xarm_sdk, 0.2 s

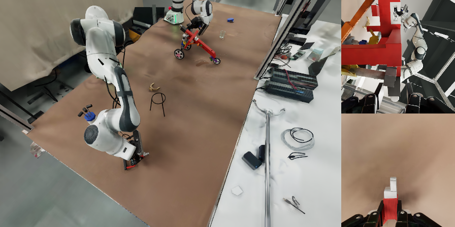R 559 -963 29, 25 25 -94, 72 -70 1, 23. L 337 35 221, -18 -98 11, 45 2 89, 41. Camera 855 -1124 852, -29 49 -82, 87 49 -2
right.set_servo_cartesian([558.8, -962.8, 29.4, 179.7, -20.5, 45.8])
right.set_gripper_position(224)
left.set_servo_cartesian([336.9, 34.7, 221.2, 82.7, 25.9, -13.8])
left.set_gripper_position(392)

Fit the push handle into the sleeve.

right.set_servo_cartesian([549.9, -932.0, 72.2, 181.2, -19.2, 44.3])
right.set_gripper_position(3)
left.set_servo_cartesian([336.8, 34.6, 221.2, 82.7, 26.0, -13.8])
left.set_gripper_position(385)
